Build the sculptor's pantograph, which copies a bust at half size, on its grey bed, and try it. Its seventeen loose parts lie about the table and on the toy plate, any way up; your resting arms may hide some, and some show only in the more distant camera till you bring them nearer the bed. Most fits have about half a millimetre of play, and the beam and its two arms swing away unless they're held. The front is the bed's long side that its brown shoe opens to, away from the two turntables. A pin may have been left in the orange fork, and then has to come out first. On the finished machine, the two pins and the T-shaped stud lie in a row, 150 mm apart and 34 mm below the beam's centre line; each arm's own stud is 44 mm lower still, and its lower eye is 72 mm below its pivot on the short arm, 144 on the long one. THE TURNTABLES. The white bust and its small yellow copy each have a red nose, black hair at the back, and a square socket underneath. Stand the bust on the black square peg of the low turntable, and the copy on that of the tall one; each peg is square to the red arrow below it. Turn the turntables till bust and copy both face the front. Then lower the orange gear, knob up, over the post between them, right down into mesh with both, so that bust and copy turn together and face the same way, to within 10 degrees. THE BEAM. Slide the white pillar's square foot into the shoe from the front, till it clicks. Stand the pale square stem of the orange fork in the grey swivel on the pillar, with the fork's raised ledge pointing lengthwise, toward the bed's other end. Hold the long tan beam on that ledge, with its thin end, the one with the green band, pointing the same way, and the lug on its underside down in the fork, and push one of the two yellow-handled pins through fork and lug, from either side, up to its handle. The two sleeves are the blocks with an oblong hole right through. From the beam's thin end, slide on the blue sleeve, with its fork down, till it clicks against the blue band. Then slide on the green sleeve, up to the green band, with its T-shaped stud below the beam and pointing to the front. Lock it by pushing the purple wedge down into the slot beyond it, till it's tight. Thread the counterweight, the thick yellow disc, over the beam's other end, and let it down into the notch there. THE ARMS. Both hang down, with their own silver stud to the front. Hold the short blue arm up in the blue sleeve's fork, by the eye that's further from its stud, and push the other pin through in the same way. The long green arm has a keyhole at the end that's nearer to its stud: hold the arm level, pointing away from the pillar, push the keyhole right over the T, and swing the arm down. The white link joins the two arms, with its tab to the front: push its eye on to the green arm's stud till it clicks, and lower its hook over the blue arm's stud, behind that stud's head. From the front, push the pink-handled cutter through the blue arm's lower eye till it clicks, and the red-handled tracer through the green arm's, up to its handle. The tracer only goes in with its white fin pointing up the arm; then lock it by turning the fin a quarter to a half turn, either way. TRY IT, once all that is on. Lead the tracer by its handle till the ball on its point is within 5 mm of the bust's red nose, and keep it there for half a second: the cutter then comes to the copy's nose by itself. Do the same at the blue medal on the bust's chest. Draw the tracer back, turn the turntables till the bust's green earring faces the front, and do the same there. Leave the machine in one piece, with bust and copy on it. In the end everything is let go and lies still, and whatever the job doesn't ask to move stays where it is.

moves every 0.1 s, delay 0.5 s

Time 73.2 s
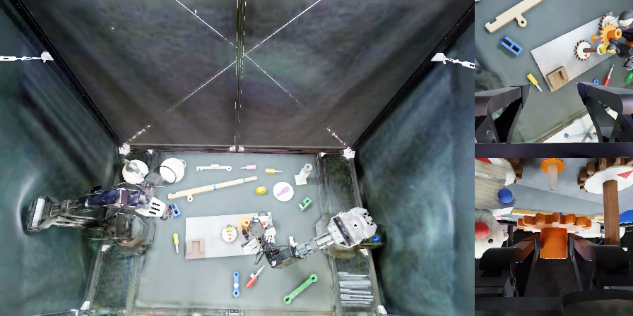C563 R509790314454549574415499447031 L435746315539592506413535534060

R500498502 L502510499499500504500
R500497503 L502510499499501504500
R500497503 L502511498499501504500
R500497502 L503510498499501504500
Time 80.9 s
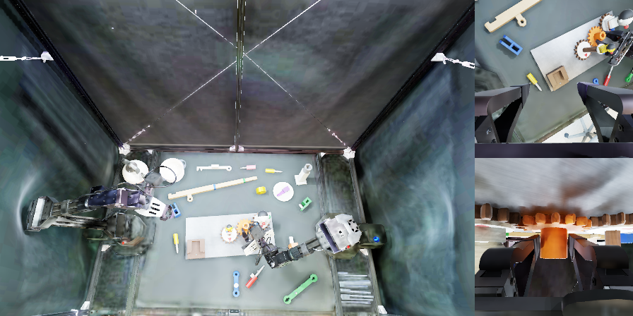C563 R509804314450548572417498444031 L435746315539592506413535535060

R500502500 L503509499499500504500
R500502500 L503510499499500504500
R501502501 L502510498499501504500
L502510499499500504500
R501503500 L502510499499500504500
R501503500 L502510498499501504500
R500502500 L503510499499500504500
R501503501 L503510499499500504500
R501503500 L503509499499500504500
R501503500 L502509499499500504500
R501503501 L502510499499500504500
R501503500 L503510499499501504500
R500502500 L503509499499500504500
R501502501 L503510499499500504500
R500502500 L502510499499500504500
R500502500 L502510499499500504500
R501503500 L503510499499500504500
R501502501 L503510499499500504500
L502510499499500504500
R500502500 L503509499499501504500
R501503501 L503509499499500504500
R500502500500501500514 L502510499499500504500
R501503501500501499513 L502510499499500504500
R501502501500501499508 L502510499499500504500
L503510498499501504500
R500502500 L502510499499500504500
L503510499499500504500
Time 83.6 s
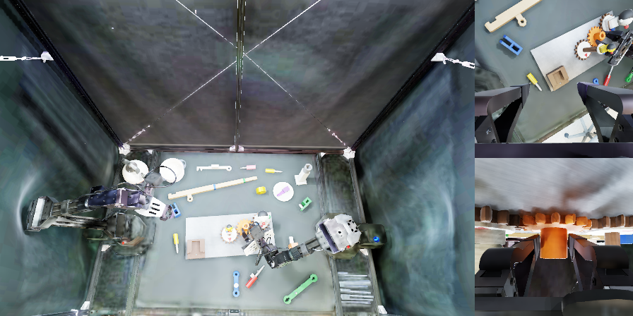C563 R509804314450548572417499444036 L435746315539592506413535535060

R505497492 L503509499499500504500
R511491485 L503510499499500504500
R517484476 L503510499499500504500
R519478473 L502510499499500504500
R533473475499501499500 L502510499499501504500
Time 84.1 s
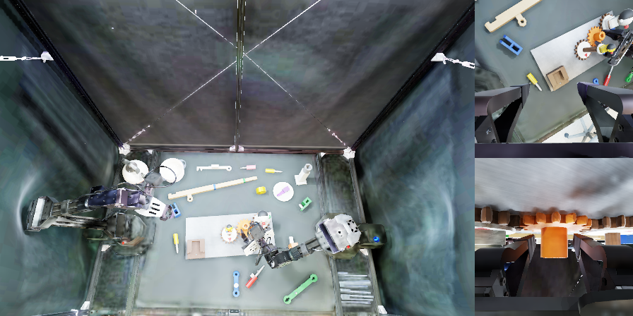C563 R510805314450548572417499444043 L435746315539592506413535535060

R545469478498502498500 L502510499499500504500
R557471498496506495500 L502510499499500504500
R565476516495508492500 L503509499499500504500
R565485536494511491500 L503510499499500504500
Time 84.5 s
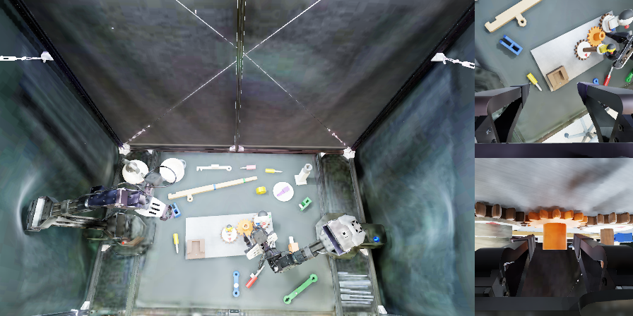C563 R514800308451549572417499444044 L435746315539592506413535535060

R563493545493512491500 L502510499499500504500
R559500553492513492500 L502510499499500504500
R557506557491514493500 L503510499499500504500
R554510558490515496500 L503510499499500504500
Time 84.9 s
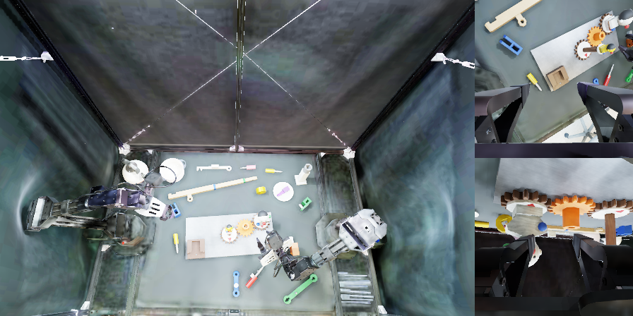C563 R532790305457554572414501448044 L435746315539592506413535535060

R553513558491515498500 L502510499499500504500
R551512559493515500500 L503509499499500504500
R548512560495515502500 L502509499499500504500
R543510560499514502500 L502510499499500504500
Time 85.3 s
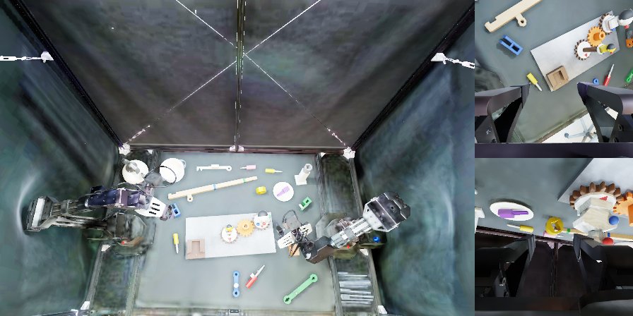C563 R551788320470563572409504459044 L435746315539592506413535535060

R539508559501513502500 L502510499499500504500
R527513550501508500500 L502510499499500504500
R517518542500505499500 L503510499499500504500
R507520527 L503510499499501504500
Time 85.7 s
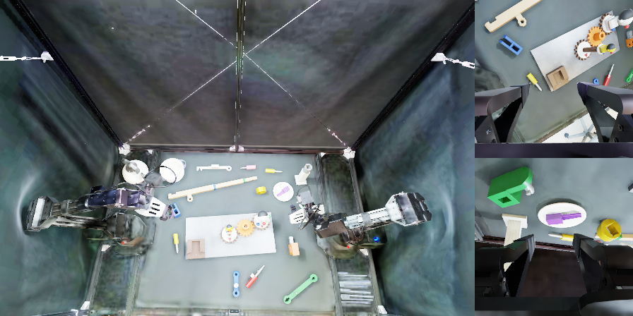C563 R571791344484571569403500477044 L435746315539592506413535535060

R502519518 L502510499499500504500
R499513508 L502510499499500504500
R500508503 L503510499499500504500
R501504502 L503510499499500504500
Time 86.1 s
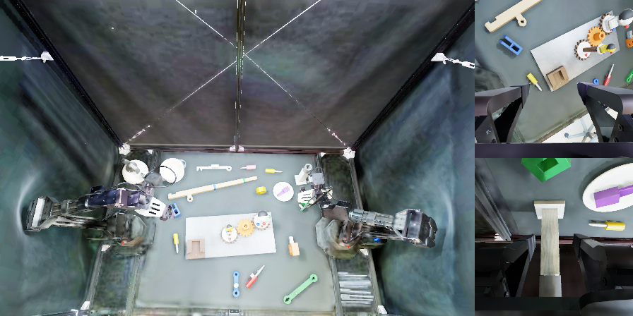C563 R583794363492569572400498491044 L435746315539592506413535535060

R501504501 L503510499499500504500
R501504501 L503509499499500504500
R501504501 L502509499499501504500
R501503501 L502510499499500504500
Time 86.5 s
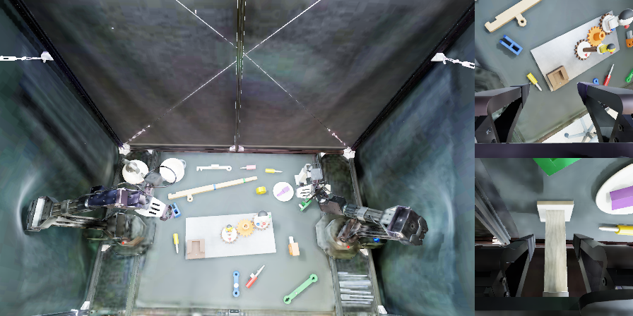C563 R583798367492569572401499489044 L435746315539592506413535535060

R501504501 L503510499499500504500
R501504501 L503510499499500504500
R501504501 L503510499499500504500
R502504501 L502509499499500504500
R502504501 L503510499499500504500
R501503501 L503510499499500504500
R501504500 L503510499499501504500
R501504501 L503510499499500504500
R501504501 L503510499499500504500
R501504501 L503510499499500504500
R501503501 L503509499499500504500
R501504501 L503509499499500504500
R500502501 L502510499499500504500
R500502501 L503509499499500504500
L503510499499500504500
L503510499499500504500
L502510499499500504500
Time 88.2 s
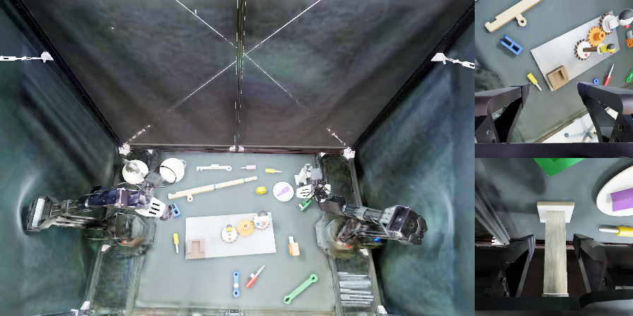C563 R583798367492569572401499489044 L435746315539592506413535535060

L503510499499500504500
L502510499499500504500
L503509499499500504500
L503509499499501504500
L503510499499500504500
L503510499499500504500
R500505504 L502510499499500504500
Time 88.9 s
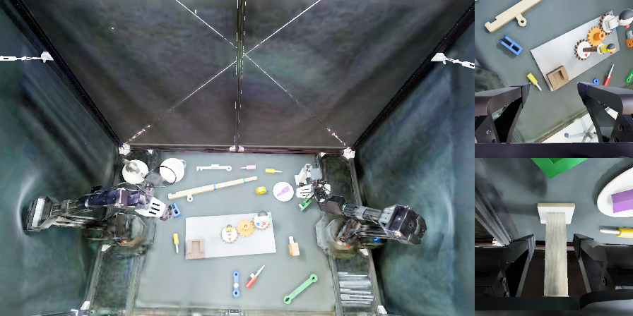C563 R583799367493570571400499490044 L435746315539592506413535535060

R500509509500501500500 L503510499499500504500
R500510511 L503510499499500504500
R500510511 L503510499499500504500
R500506508 L503509499499500504500
R499505507 L502510499499500504500
R498505507 L502510499499500504500
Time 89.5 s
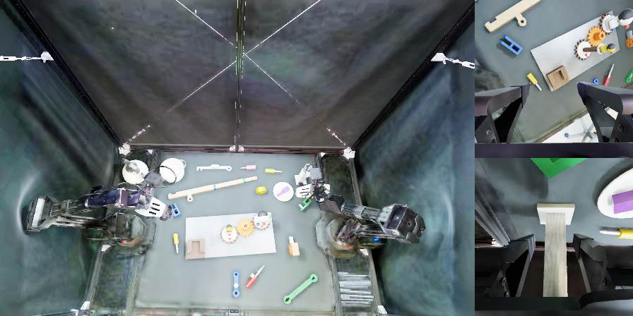C563 R583800368493570571400500490044 L435746315539592506413535535060

R499505506 L503510499499500504500
R500503505 L503510499499500504500
R500503504 L502510499499500504500
R500504505 L503510499499500504500
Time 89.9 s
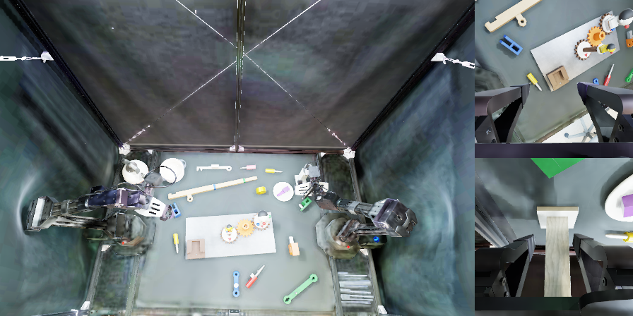C563 R583803371493570571400500491044 L435746315539592506413535535060

R499505506 L503509499499500504500
R500503504 L502510499499500504500
R500500502 L503509499499500504500
R500499501501501501460 L503509499499501504500
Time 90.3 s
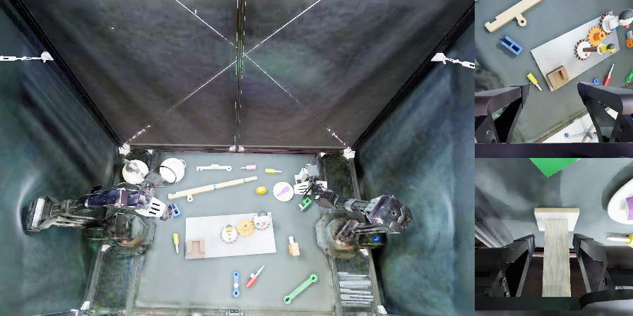C563 R582805373493570571400500491044 L435746315539592506413535535060

R500499500500501501460 L502510499499500504500
R501499500500501500471 L503510499499500504500
R501499500501500500474 L503509499499500504500
R500499500501500500474 L502510499499500504500
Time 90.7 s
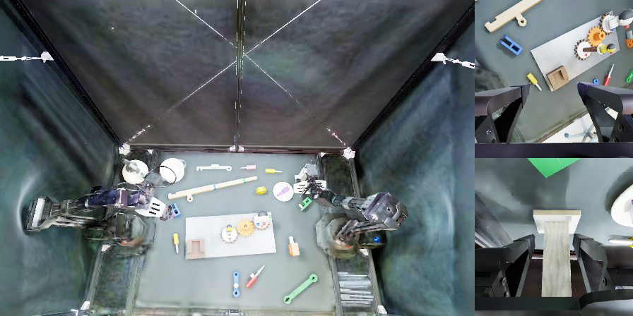C563 R582807375493570571400500490044 L435746315539592506413535535060

R501499499500500500473 L502510499499500504500
L502509499499500504500
R500499498 L503510499499500504500
R501499498 L503510499499500504500
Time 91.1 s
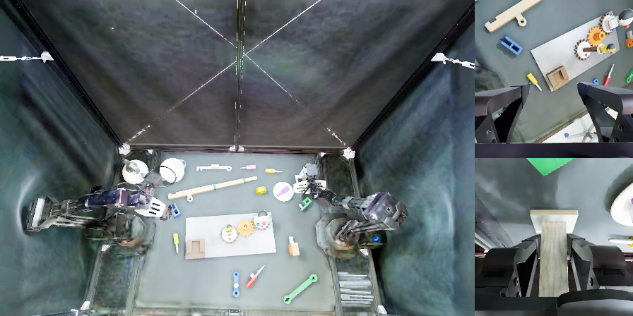C563 R582807375493570571400499491027 L435746315539592506413535535060

R500499498 L503510499499500504500
L503510499499500504500
L502509499499500504500
L502510499499500504500
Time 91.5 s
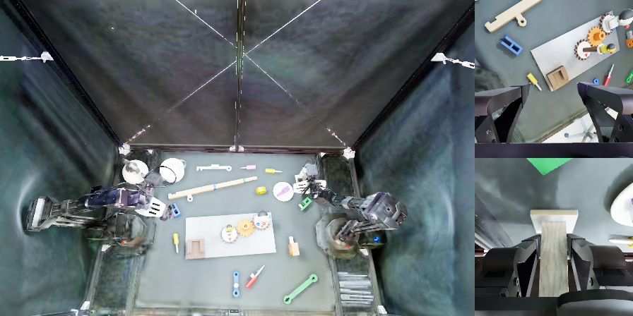C563 R582807375493570571400499491028 L435746315539592506413535535060

L503510499499500504500
L503509499499500504500
L502510499499500504500
L503510499499500504500
L503509499499500504500
L503510499499500504500
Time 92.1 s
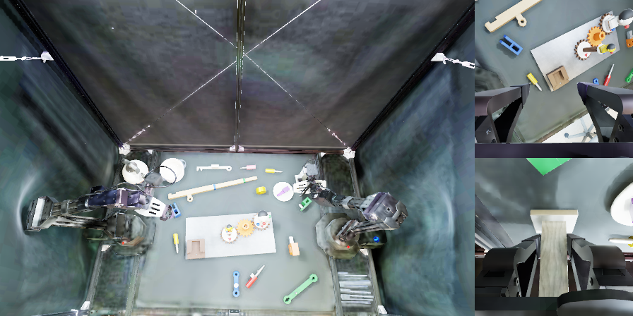C563 R582807375493570571400499492028 L435746315539592506413535535060

L503510499499500504500
L503509499499500504500
L502509499499500504500
L503510499499500504500
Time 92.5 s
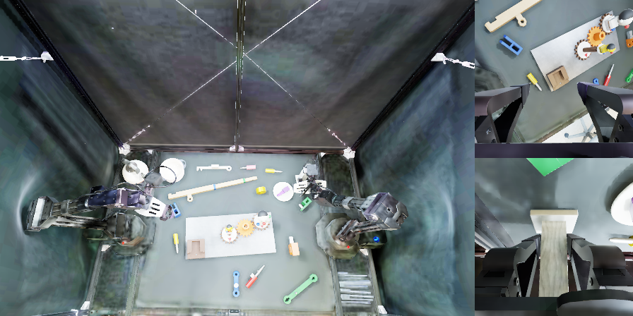C563 R582806375493570571400499492028 L435746315539592506413535535060

L503510499499500504500
L502510499499500504500
L502509499499500504500
L503510499499500504500
L503510499499500504500
L503510499499500504500
L503510499499500504500
L503510499499500504500
L503509499499500504500
L503509499499500504500
R500494500 L503510499499500504500
R500487500 L503510499499500504500
R499481501 L503509499499500504500
R498478502 L503510499499500504500
R494473503502500503490 L503510499499500504500
R492470504503499503490 L503510499499500504500
R473463509505494506490 L502510500499500504500
R454458512508489509490 L503509499499500504500
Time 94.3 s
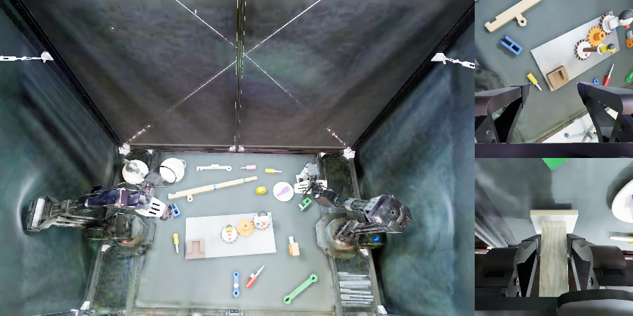C563 R583803374494570571400501491028 L435746315539592506413535534060

R437456512509485512490 L503510499499500504500
R429457509509482512490 L503510498499501504500
R424458504509481511490 L503509499499500504500
R423461500508480510490 L503509499499500504500
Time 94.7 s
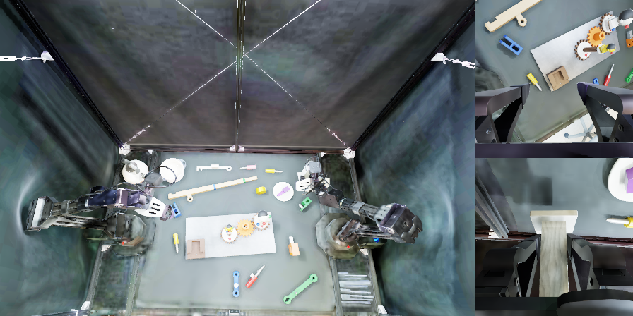C563 R582795374492568572401500489028 L435746315539592506413535534060

R422464494507479510490 L503510499499500504500
R423465490506478510490 L503509499499500504500
R424468482505478509490 L502510499499500504500
R424468478505477508490 L503509499499501504500
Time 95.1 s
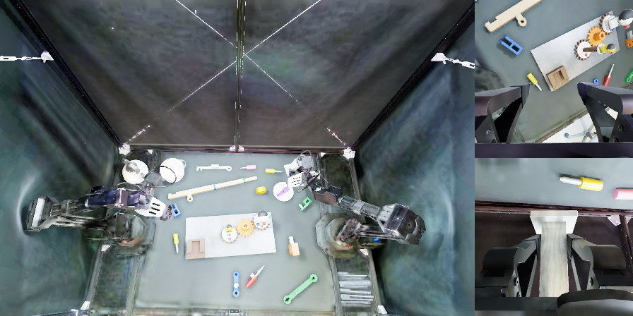C563 R559779378469557576405489470028 L435746315539592506413535534060

R425472470504477507490 L503509499499500504500
R427474466503477506490 L502510499499500504500
R429477459502476505490 L503510499499500504500
R431480456502476504490 L503510499499500504500
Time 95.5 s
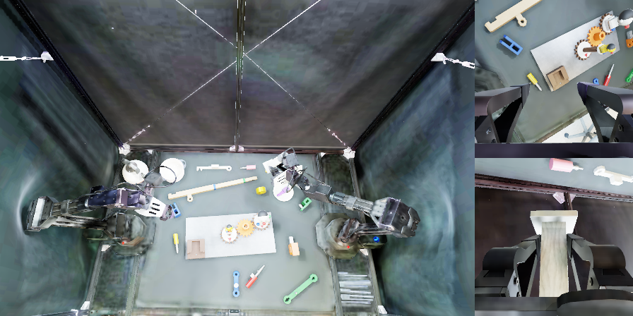C563 R533768374444547569418480447028 L435746315539592506413535534060

R435484451501476502490 L502510499499500504500
R438486447501476501490 L502510499499500504500
R442491442500477500490 L502510499499500504500
R446494439500477498490 L503509499499500504500
